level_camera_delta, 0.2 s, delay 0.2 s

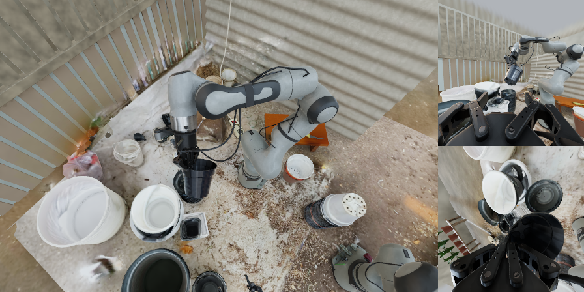R -110 726 261, 2 77 -64, 51 55 67, 3. L 46 798 -79, -39 -10 91, 92 -1 39, 88. Camera 1224, 0 89 46, 100 0 0

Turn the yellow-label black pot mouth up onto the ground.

R480513594543531482497 L501500499500500500500
